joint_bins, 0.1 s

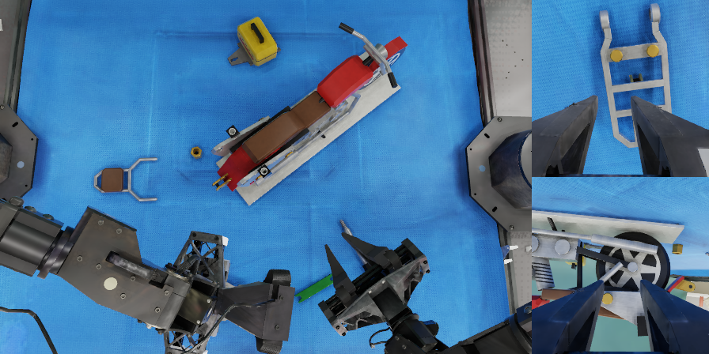R joints 47 18 25 -51 74 -56, -132 -127 96, 67 41 -62, -59 80 -12, 25. L joints -26 18 6 -1 58 -17, -197 63 93, -7 -10 -99, -99 15 5, 22. Camera -141 5 675, 19 -3 -98, 1 -100 4

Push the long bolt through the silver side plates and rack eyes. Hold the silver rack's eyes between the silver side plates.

132 127 127 147 124 128 100 128 131 130 129 123 123 85
